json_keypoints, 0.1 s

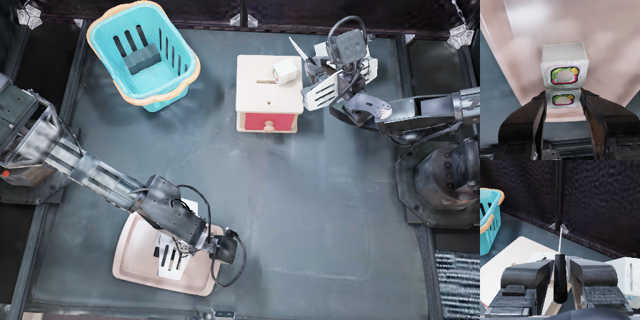R 181 -147 198, 79 46 -40, 52 -86 4, 12. L -163 141 23, 4 34 -94, -99 13 0, 35. Camera -283 -21 827, 36 1 -93, 6 -100 1
{"right": {"points": [86.1, -202.7, 246.1, 172.8, -133.4, 197.7, 189.5, -160.9, 198.8]}, "left": {"points": [-168.0, 100.3, 136.1, -190.6, 144.4, 23.4, -136.2, 137.4, 23.2]}}

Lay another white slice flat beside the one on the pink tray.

{"right": {"points": [86.2, -202.7, 245.9, 176.1, -138.7, 197.8, 186.5, -155.8, 198.5]}, "left": {"points": [-169.5, 98.1, 135.2, -175.2, 139.2, 22.2, -155.4, 136.6, 22.0]}}
